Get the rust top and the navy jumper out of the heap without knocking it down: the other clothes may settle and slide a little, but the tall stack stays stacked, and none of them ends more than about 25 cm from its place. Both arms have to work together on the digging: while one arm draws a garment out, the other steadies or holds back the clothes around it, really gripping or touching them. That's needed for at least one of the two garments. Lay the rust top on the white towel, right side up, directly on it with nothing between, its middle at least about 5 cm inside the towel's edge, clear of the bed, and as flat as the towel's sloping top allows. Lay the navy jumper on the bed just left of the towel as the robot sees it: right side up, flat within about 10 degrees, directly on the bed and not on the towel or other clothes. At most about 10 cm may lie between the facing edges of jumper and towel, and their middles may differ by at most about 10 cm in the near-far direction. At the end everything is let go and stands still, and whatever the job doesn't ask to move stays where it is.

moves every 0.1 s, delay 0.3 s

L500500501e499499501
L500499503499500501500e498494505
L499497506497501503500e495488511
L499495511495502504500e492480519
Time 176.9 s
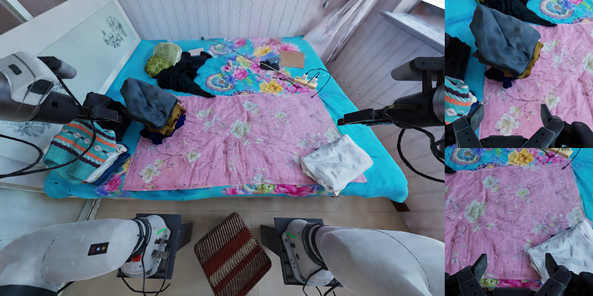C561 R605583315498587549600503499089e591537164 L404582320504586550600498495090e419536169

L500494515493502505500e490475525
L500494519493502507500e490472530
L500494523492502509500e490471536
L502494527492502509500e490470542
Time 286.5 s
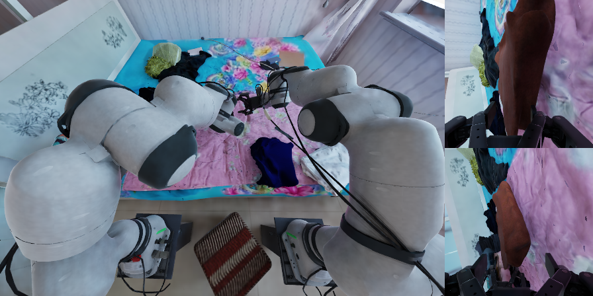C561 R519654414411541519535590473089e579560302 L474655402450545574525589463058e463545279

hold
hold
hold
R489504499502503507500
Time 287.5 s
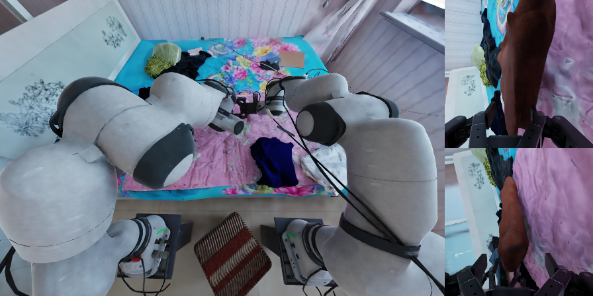C561 R510658413406521526515596475089e580566304 L474654402450545574525589463058e462544278

R486503506
R488505505
R488503505
R488503506
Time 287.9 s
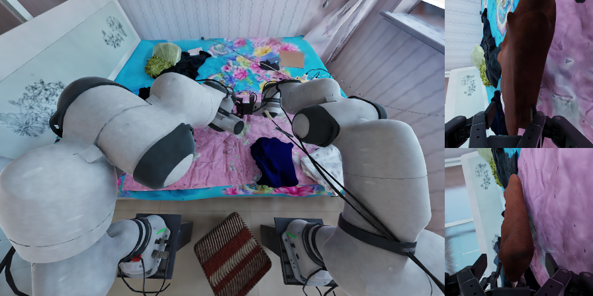C561 R505659414406520526514596475089e578570305 L474654402450545574525589462058e462544278

R487504505
R488504505
R490502505
R492501505
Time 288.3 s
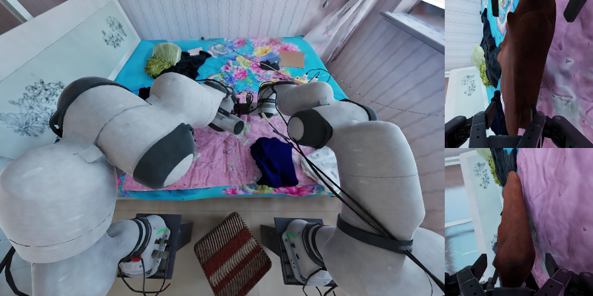C561 R500660416406520526514596475089e576573305 L474654402450545574525589462058e462544278

R496501503
R496502502
R494502503
R492502504
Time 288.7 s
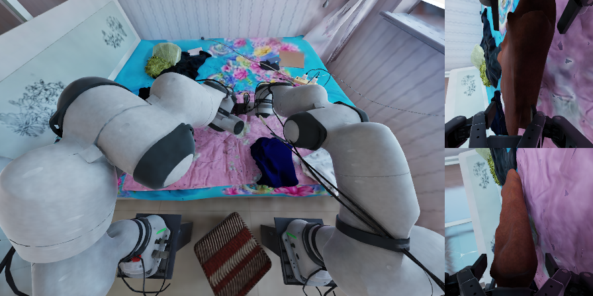C561 R496660417406520526514596475089e574575305 L474654402450545574525589462058e462544278

R492503504
R497501503501501500460
R499500502501501500460
R499500501500500500460
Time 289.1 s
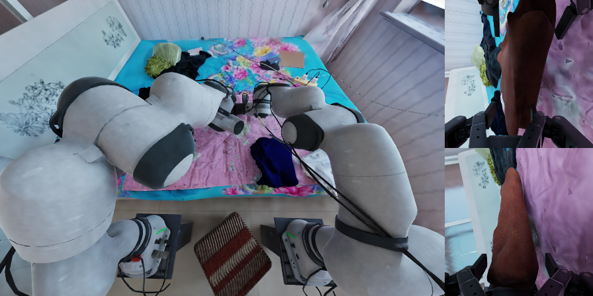C561 R494661417406520526514596475089e574577305 L473654402450545574525589462058e463544278

R499500500500500501460
R499500500500500501460
R500502500500500500460
R499502500500500500460
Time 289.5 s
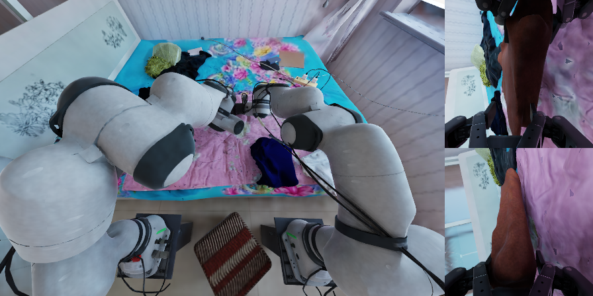C561 R494661418406520526513596476055e573577305 L474654402450545574525589462058e463544278

R499502500500500500460
R499502500500500500460
R499502500
R499502500
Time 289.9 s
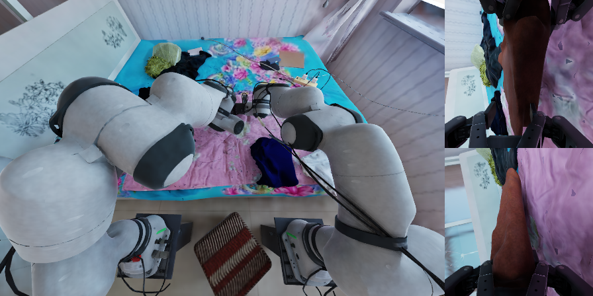C561 R494661418406520526513596476051e573577305 L474654402450545574525589462058e463544278

R499502500
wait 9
L508500489
L515499478
L519497469
L516495470
R499495500 L506489472497501499500
R500490500 L499481472495504498500
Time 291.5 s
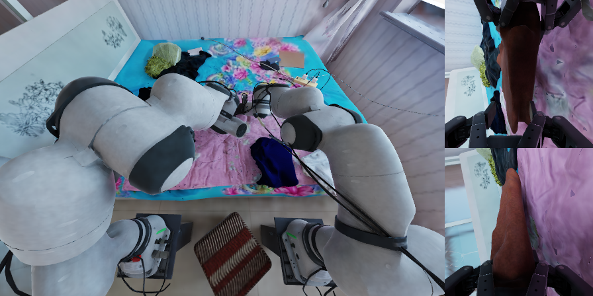C561 R494661418406519526513596476051e573577305 L479654395451545575525589463058e463541275

R500489499 L496482478496503498500
R505483500502500501490 L494482480497504498500
R510479501504501502490 L495483479496505498500
R512477501505501503490 L494478475495506497500
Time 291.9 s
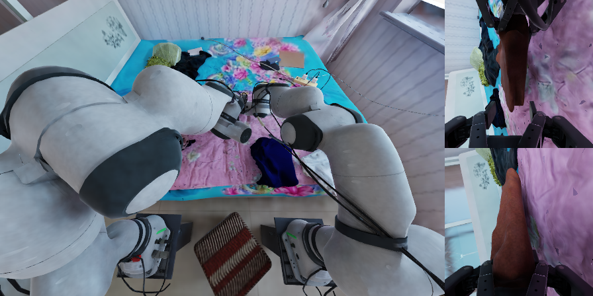C561 R493660418406520526514596475051e573575305 L480647384454549574526587458058e459532268

R513473500506501504490 L491468471494506497500
R514470500507501505490 L490468468493507497500
R518466501507502506490 L489466463493508496500
R519466500507502505490 L489464463493508496500
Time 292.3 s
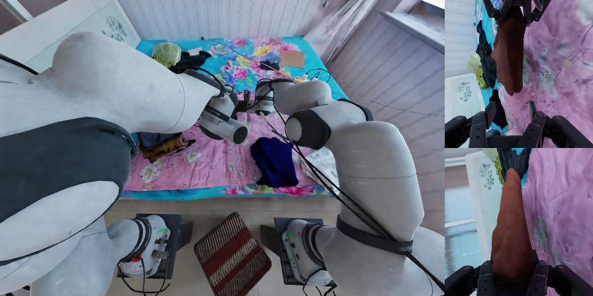C561 R497653418406517528512597481050e576570304 L478638375461555574524584451058e446521260

R517468500507502505490 L488466464492507497500
R515467500507502505490 L490467464492507497500
R509478500505501504490 L494481478495504498500
R504490499 L497496492
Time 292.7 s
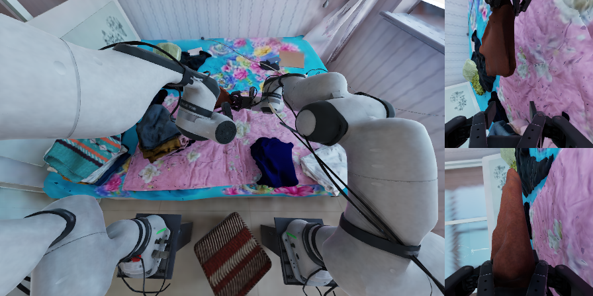C561 R504641419406509532506599489050e580564303 L474623361472563572522577441058e428511247

R499497499 L501507502
R500496500 L504504501
R502493501 L502499499
R502495500
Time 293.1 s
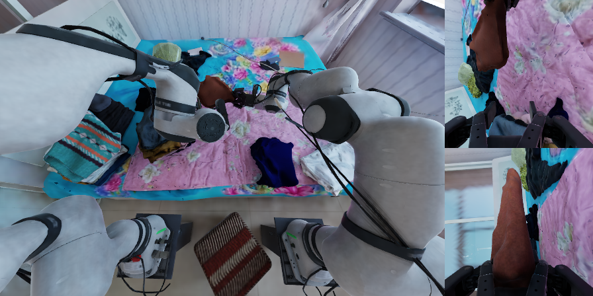C561 R506638419406505533503600492050e582561302 L472618356476567570521575437058e417509240

R500497499
R500496499
R500496499
R501496499
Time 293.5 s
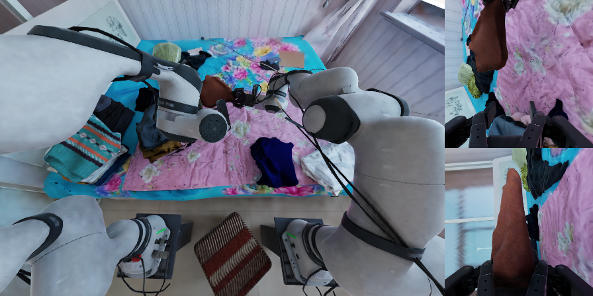C561 R506637419406505533503600493050e582561302 L473618355476567571521575437058e418509241

R501497499
R501497499
R501497499
R501496500
R501496500
R500497499
R500498499
R500498499
R501498500
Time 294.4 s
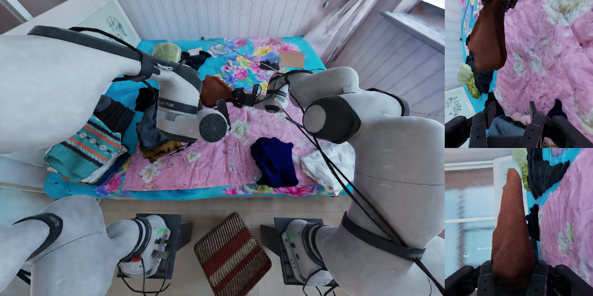C561 R506637419406505533502600493050e583560302 L473618355476567570521574437058e418509241

R501498500
R515496495
R529494491
R526493491
R523494488501502500490
R520498484500504499490
R530497480500507499490
R524494488501504500490
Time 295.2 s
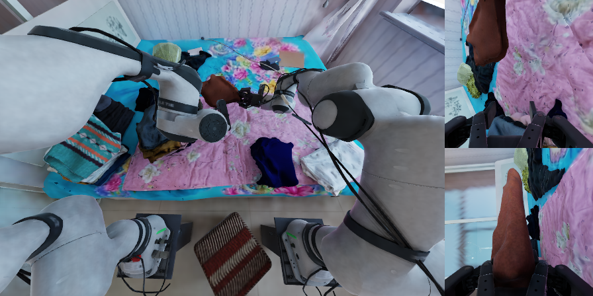C561 R516635416406504534502600494050e587555300 L473618355476567570521574437058e418509241

R521495488501504501490
R521498486501504500490
R533497480501506500490
R524494486501504500490
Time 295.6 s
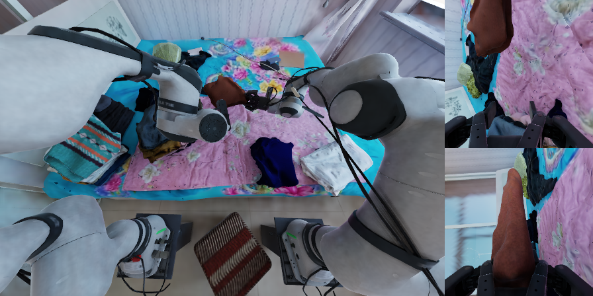C561 R526634411409505541503600493050e590547296 L473618355476567570521574437058e418509241

R520495488501504500490
R520498486500504500490
R532496481500506500490
R524494487501504500490
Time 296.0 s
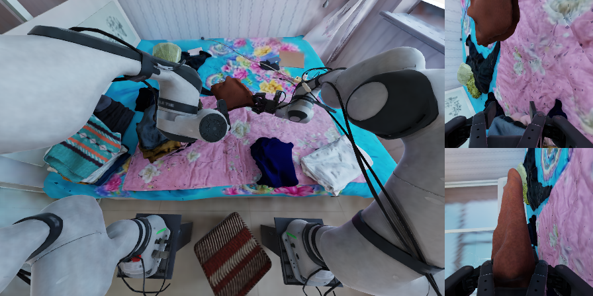C561 R537634405412506547503600494050e594541292 L473618355476567570521574437058e418509241

R519495488501504500490
R520497487501504500490
R532497481501506500490
R524494487501504501490
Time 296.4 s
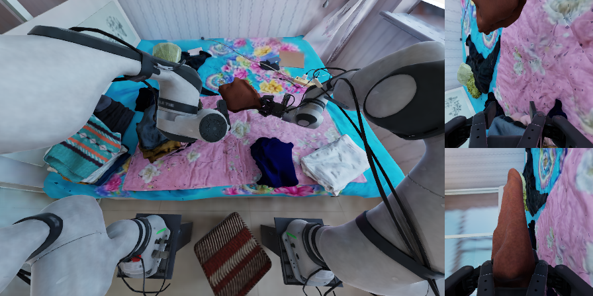C561 R547633400415506552503600494050e596536288 L473618355476567570521574437058e418509241

R519495488500503500490
R520497487500504499490
R532496481501506499490
R523494486501504501490
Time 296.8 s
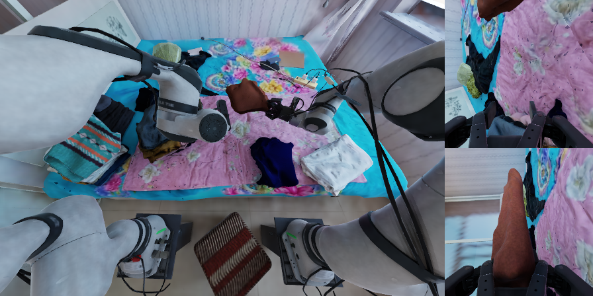C561 R557633395419506558503600494050e599532284 L473618355476567570521574437058e418509241

R518496487501503501490
R520498486501504499490
R532496479501506499490
R522494485501504501490
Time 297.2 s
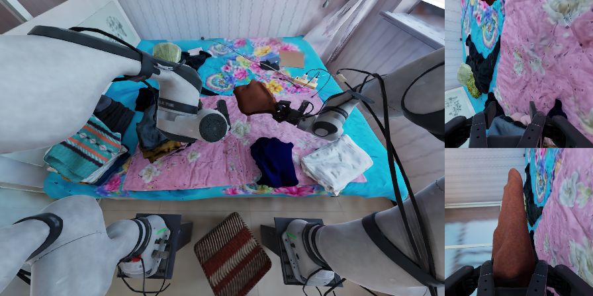C561 R567632389423506563503600494050e601529279 L473618355476567570521574437058e418509241

R517496486501503501490
R518499484500504499490
R531497478500506499490
R521494485501504500490
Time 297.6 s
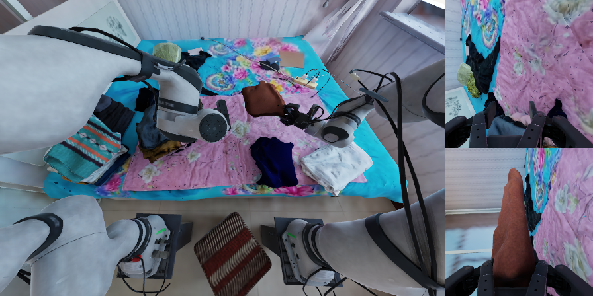C561 R577631383427506568503600494050e604526275 L473618355476567570521574437058e418509241

R515496486501503500490
R517500483501504500490
R529498476501506500490
R521495483501504500490
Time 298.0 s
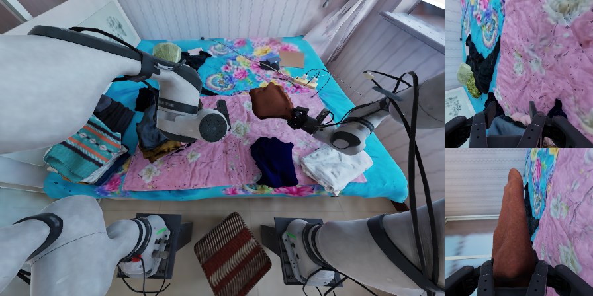C561 R586631377432507573504600494050e605523271 L473618355476567570521574437058e418509241

R515497484500502500490
R516498482500503500490
R528498474501505501490
R518495482502503501490
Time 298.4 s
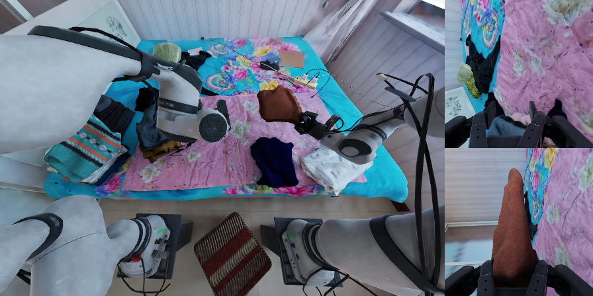C561 R596631370437508577504600494050e608521267 L473618355476567570521574437058e418509241

R513497484501502500490
R515499481500503499490
R526498472500505500490
R518495480501503501490
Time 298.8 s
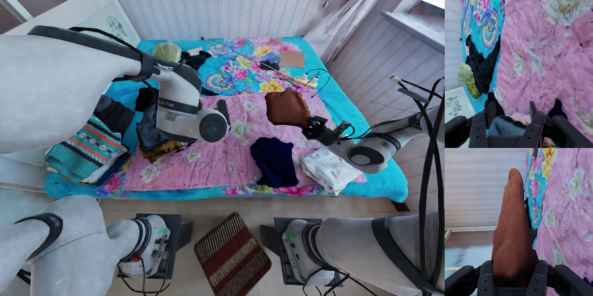C561 R604631363441507581503600494050e610520264 L473618355476567570521574437058e418509241

R513497483501502500490
R514499481501502500490
R525499471501505500490
R517496479501503501490
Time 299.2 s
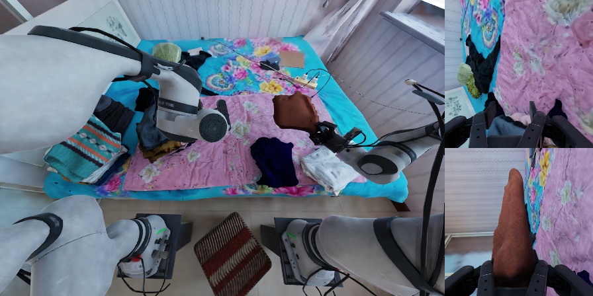C561 R613631355446507584503600494050e612519260 L473618355476567570521574437058e418509241

R512497482500502500490
R513499480500502500490
R524499471501505500490
R516497478502504501490
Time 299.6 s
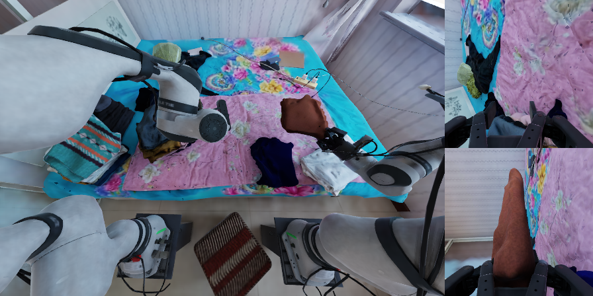C561 R621631346451507587503600493050e614518257 L473618355476567570521574437058e418509241

R512497482501502501490
R514499480500502500490
R524499471500505500490
R516497479501504500490
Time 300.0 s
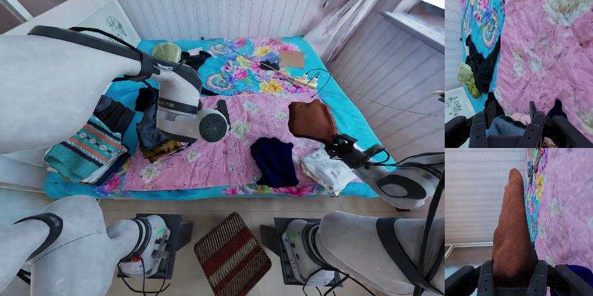C561 R628632338456506590502600494050e616518254 L473618355476567570521574437058e418509241

R511497482501502500490
R514498481501502500490
R525499471501505501490
R516498479502503501490
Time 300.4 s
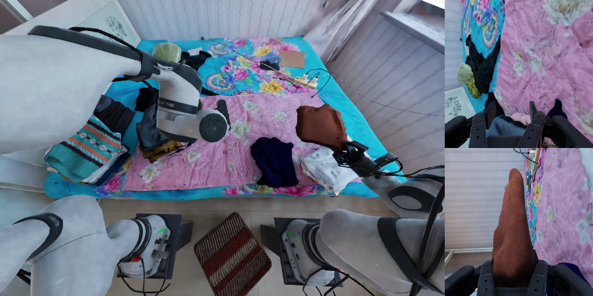C561 R636632329461507592502600493050e619517251 L473618355476567570521574437058e418509241

R511499483501502500490
R514500481500502500490
R524499471500505500490
R516497479501503500490
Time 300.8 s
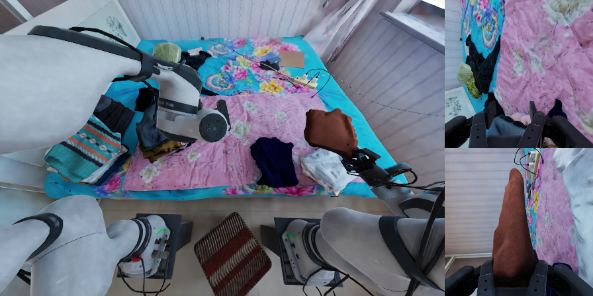C561 R644632320466506594501600494049e622518248 L473618355476567570521574437058e418509241

R512498483501502500490
R515501482501502500490
R524501471501505501490
R514498480502503501490
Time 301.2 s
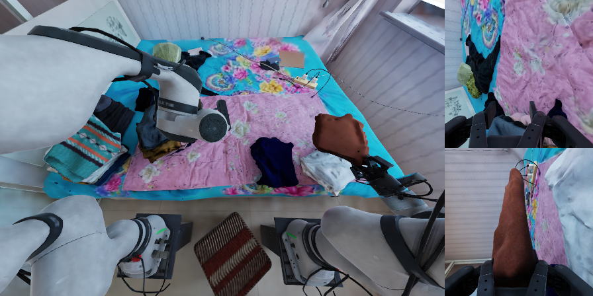C561 R652632312472507596501600493049e625519246 L473618355476567570521574437058e418509241

R510503485501502500490
R514509484501503500490
R515508482501503500490
R510510486503502500490
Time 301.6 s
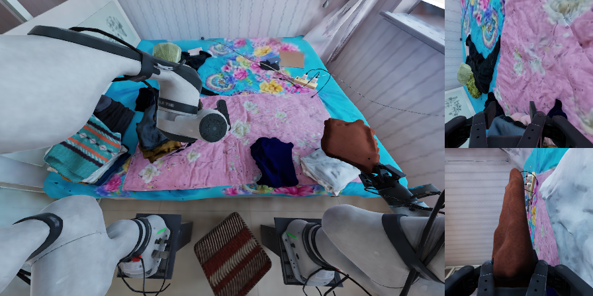C561 R659633303477506597500600494049e629521246 L473618355476567570521574437058e418509241

R504516494503499500490
R504516496
R505514495
R504509497502501500490
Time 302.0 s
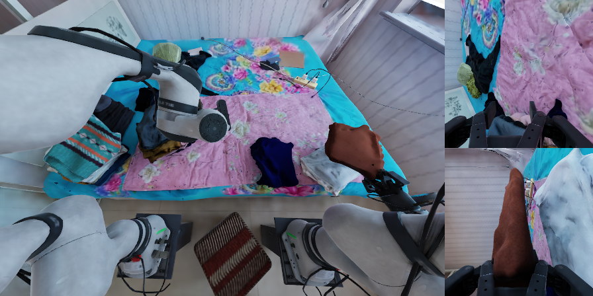C561 R664639297481505598500600495049e636526248 L473618355476567570521574437058e418509241

R503511497
R500508498
R500505500
R500506501
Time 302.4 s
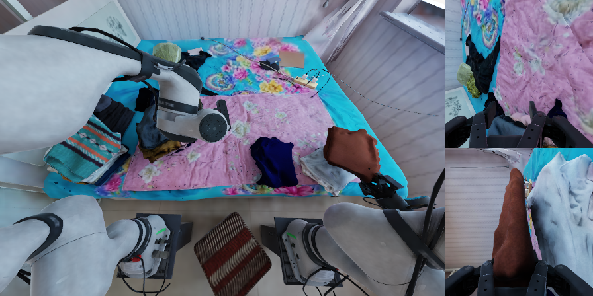C561 R666646295482503598500600497049e642533251 L473618355476567570521574437058e418509241

R499509501
R499508500
R500508500
R500510500
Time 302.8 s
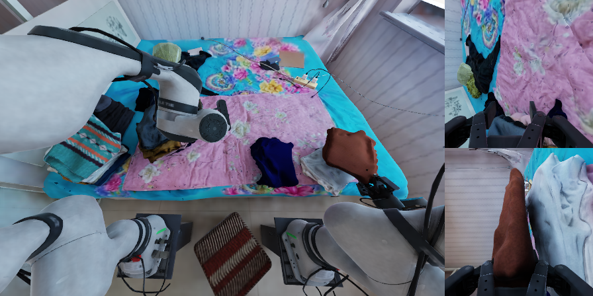C561 R666647295481501598500600499049e645536253 L473618355476567570521574437058e418509241

R500513500
R499513500
R499510500
R499506501
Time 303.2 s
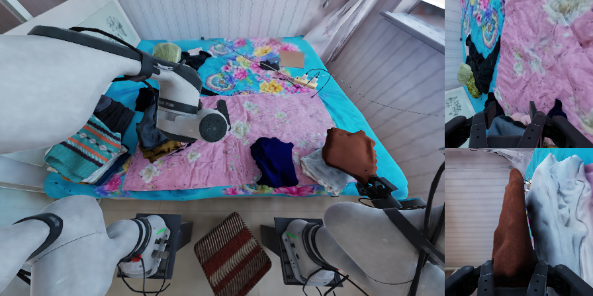C561 R666649295481501598500600499050e647538253 L473618355476567570521574437058e418509241

R499506501
R499505501
R499505501
R499505501
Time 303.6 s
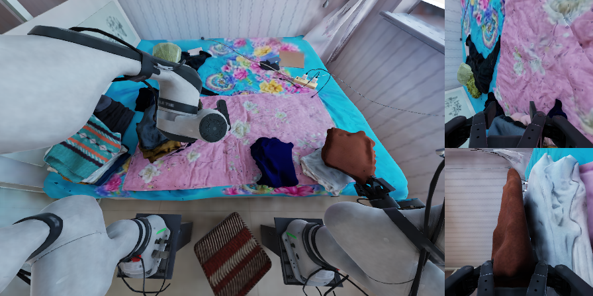C561 R666650295482501598500600499050e648539254 L473618355476567570521574437058e418509241

R499505501
R499505501
R499504501
R499503501
R499503500
R499502500
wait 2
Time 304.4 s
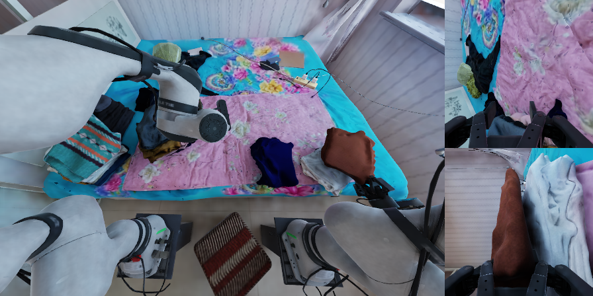C561 R666651295481502598500600498050e648539254 L473618355476567570521574437058e418509241

hold
R500500500500500500521
R500500500500500500521
R500500500500500500521
R501495500502500500514
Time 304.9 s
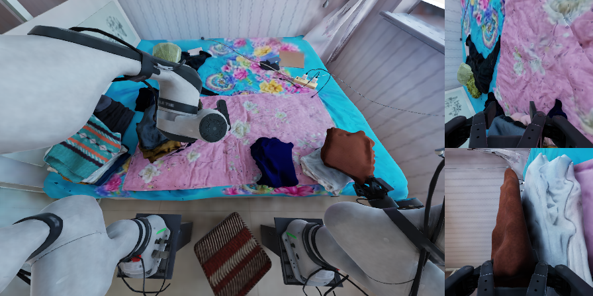C561 R666651295481502598500600498050e648539254 L473618355476567570521574437058e418509241

R502496498501501500505
R501498498
R501498499
R500498499
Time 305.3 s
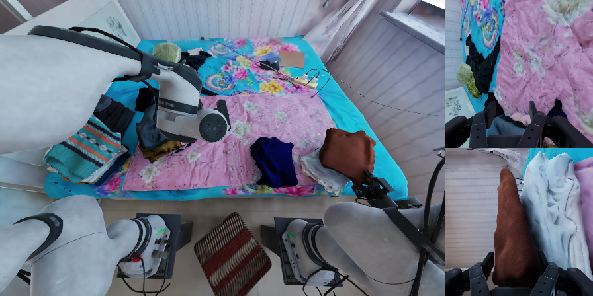C561 R666652296481503598499600497071e648539254 L473618355476567570521574437058e418509241

R500498499
R500497499
R500497499
R500497499
R500497499
R500497499
R502498491
R504498483
R504499477
R503500478
